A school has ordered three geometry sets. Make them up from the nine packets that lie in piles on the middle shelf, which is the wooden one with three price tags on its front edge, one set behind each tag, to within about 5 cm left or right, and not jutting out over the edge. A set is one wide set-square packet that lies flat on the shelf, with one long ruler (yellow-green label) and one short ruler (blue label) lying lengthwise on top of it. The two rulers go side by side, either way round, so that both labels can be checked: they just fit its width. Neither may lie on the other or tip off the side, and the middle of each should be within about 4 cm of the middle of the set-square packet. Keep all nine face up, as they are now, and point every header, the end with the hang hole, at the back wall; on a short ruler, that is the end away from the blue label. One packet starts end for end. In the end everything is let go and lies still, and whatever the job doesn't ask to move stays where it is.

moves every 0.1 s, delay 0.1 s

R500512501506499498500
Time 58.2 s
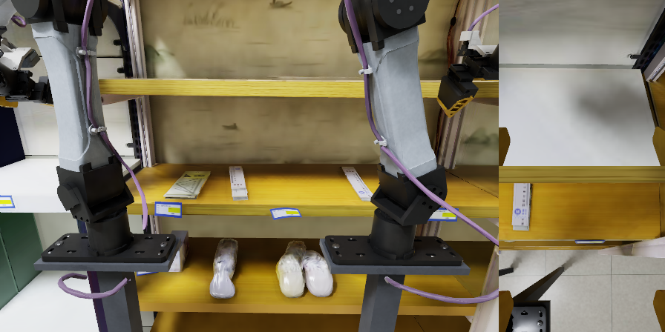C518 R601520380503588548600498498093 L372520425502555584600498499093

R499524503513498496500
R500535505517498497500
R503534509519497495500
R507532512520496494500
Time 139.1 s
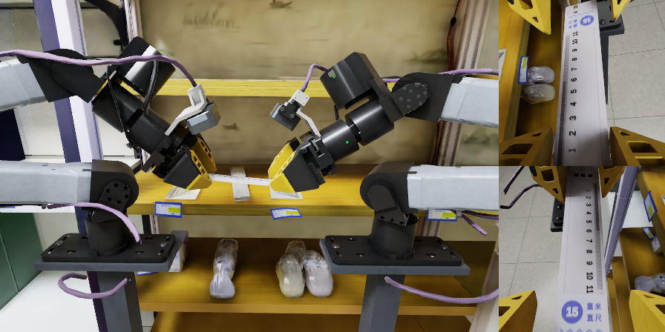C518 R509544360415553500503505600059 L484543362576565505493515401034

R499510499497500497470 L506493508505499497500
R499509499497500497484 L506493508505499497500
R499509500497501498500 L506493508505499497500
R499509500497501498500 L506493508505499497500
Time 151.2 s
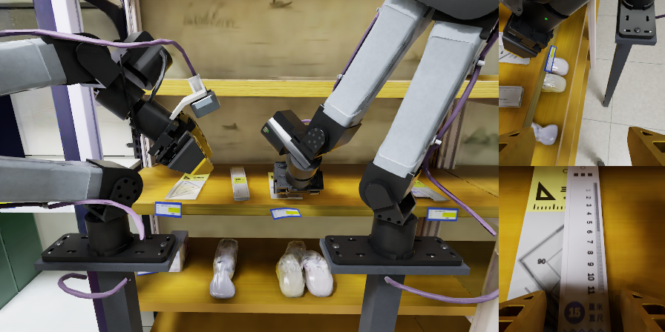C518 R525569413503563578600499497046 L483540372574565517516507402060

R495470505503500503500 L511494553509460495500
R494468506503500503500 L509489546510466493500
R506473496500499500500 L508486543510467492500
R522486483495498495500 L509485540511468491500
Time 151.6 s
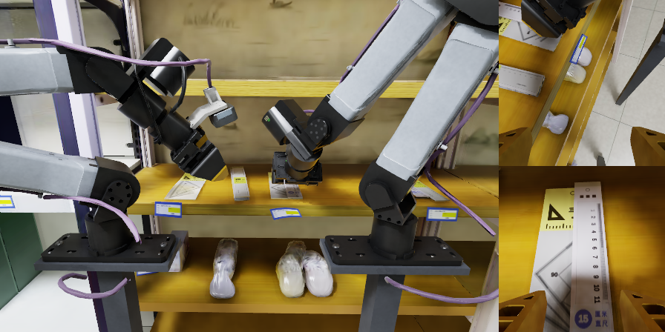C518 R524563414500560580600504497046 L485545380564569534539509408063

R528495478493498493500 L509486535510472491500
R537501479493497492500 L508488532510473491505
R545509480491497491500 L508486532510472490505
R547509481492496492500 L508486530511472490500
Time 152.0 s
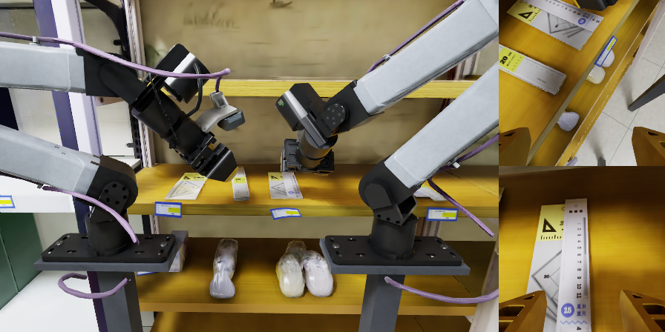C518 R531556411500558581600505496046 L487547385555569547556512418066

R542508485493494493505 L511483528511473489500
R539512486492491493505 L513477529511472486500
R536516488491490493500 L514472529511472485500
R532515489492488495500 L515473528511473485500
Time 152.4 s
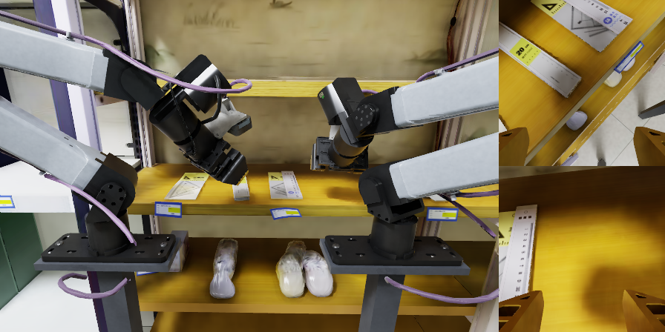C518 R549554409508557582599503488050 L488550389543570557569515430067

R526512491493485497500 L516472527512473484500
R521510492495483498500 L516473526512474484500
R515502497498481499505 L517477527512472485506
R510495503501479499505 L518480528512470486506
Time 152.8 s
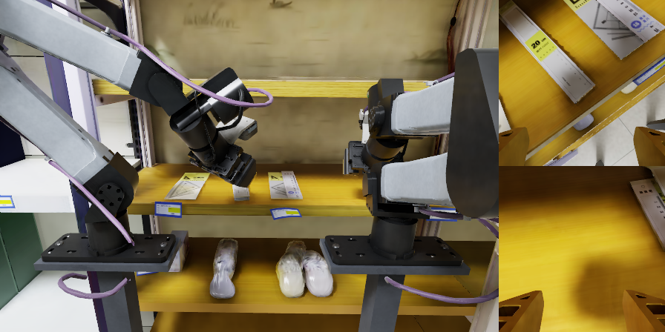C518 R567557407515561578598499482051 L490553393530569566581518445068

R509490508503480499500 L516480527512472486500
R510479514507481497500 L512481525513475487500
R518470513512483496500 L508481524513477489500
R527468509513485495500 L507483523512478491500
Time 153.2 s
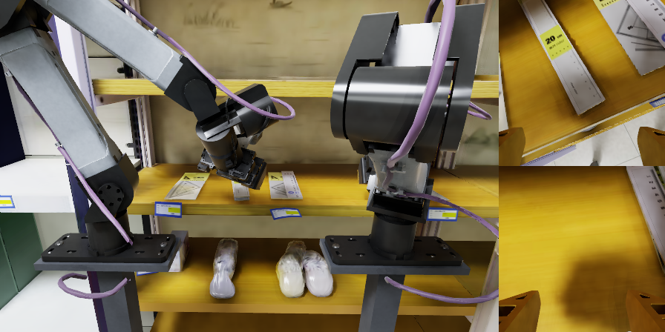C518 R574561404509568573599501488055 L492556397515568571591519463072

R526474501512487496500 L510487526512476492500
R519479497510485496500 L509493529512473494500
R508481496510485496500 L508496532513470495500
R500484496508486497500 L507495530513472495500
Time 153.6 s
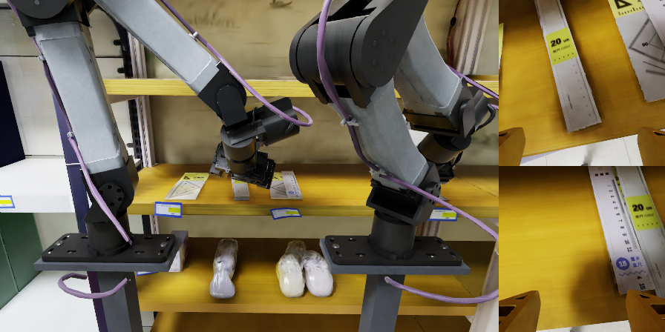C518 R586559401509565575599499488055 L496559401502567574597517482072

R493486498507487499500 L503490526514477495500
R489490501506490501500 L501489522513481497500
R489492504506492502500 L498489519512484499500
R489493505505494502500 L498490517511487501500
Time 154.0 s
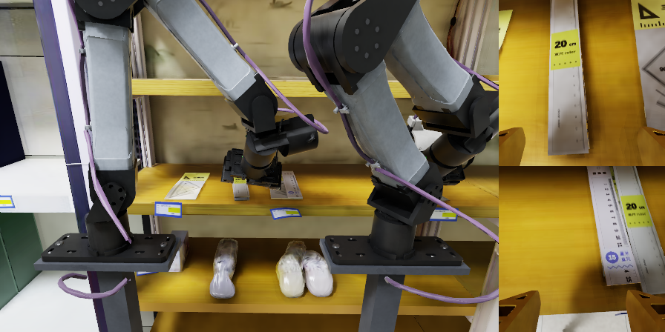C518 R587559398507564576600497493055 L498563406488566574599515503072

R489495504504494503500 L496490513510492502500
R489497504504495504500 L495490509510496502500
R489498503504496504500 L494490507509498503500
R489499503504496504500 L494493506508499503500
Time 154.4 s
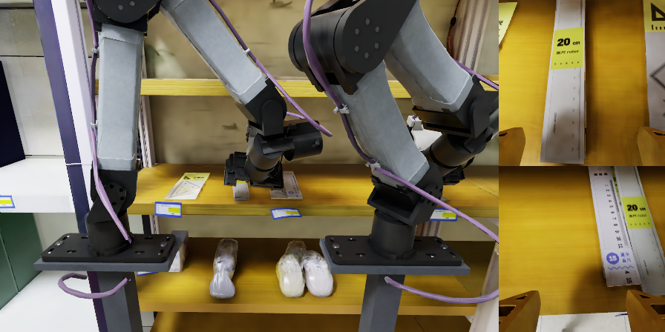C518 R587559398507564576600496494055 L498565408483567573599514509072

R489500503503496504500 L493494506508499504500
R490499503503496504500 L493494506508499504500
R490498504504496504500 L495493506508499503500
R491498503504496504500 L495493507508499503500
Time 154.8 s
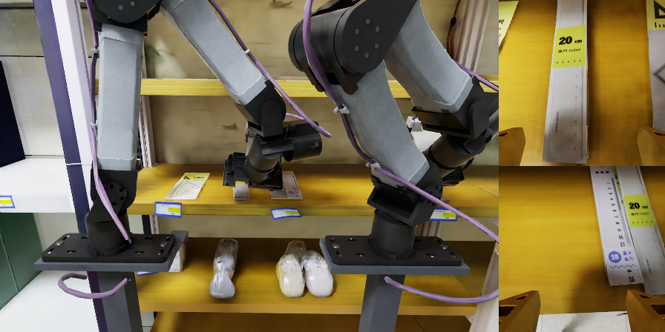C518 R587559398507564576600497494055 L498565407483567572598515509072

R491498503504496504500 L495493507508499503500
R491497504504496503500 L495493507508499503500
R490496504504496503500 L496492507508499503500
R491497504504496503500 L496492507508499503500
R491498504504496504500 L496492507508499502500
R491498503504496504500 L496492507508499502500
R491497504504496503500 L496492507508499502500
R491496504504496503500 L497491507508499502500
R491497504504496503500 L498491507508499502500
R491497504504496504500 L498491507508499502500
R491497504504496504500 L498491507508499502500
R491497504504496503500 L498490507508499502500
R491496504504496503500 L498490507508499502500
